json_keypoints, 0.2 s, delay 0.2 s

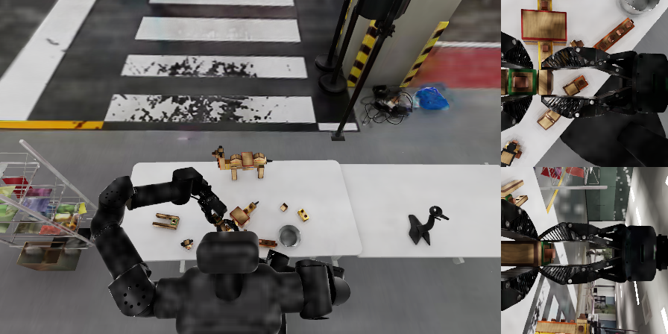R 354 58 206, 76 65 -1, 65 -76 1, 31. L 383 82 220, -20 -18 -96, -65 76 -1, 31. Camera -94 -38 1429, 53 -4 -85, -4 -100 2
{"right": {"points": [262.9, -20.0, 206.9, 338.0, 77.0, 205.9, 370.9, 38.2, 206.6]}, "left": {"points": [407.7, 103.8, 335.4, 366.6, 101.6, 219.8, 399.7, 62.5, 220.1]}}

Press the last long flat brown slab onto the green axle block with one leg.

{"right": {"points": [257.8, -21.9, 208.0, 338.2, 68.9, 206.7, 361.5, 41.0, 207.0]}, "left": {"points": [404.6, 101.6, 335.1, 367.0, 93.5, 219.9, 390.5, 65.2, 220.1]}}
